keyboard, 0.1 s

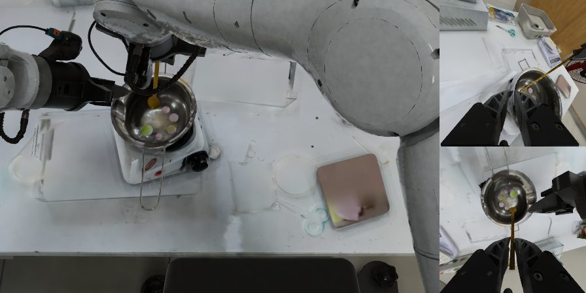R -136 732 481, -9 96 27, -96 -16 24, 10. L -209 821 466, 58 75 32, 79 -41 -47, 9. Camera 943, -6 91 41, 100 6 0

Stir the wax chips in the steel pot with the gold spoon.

R> f1 x10 L> x9
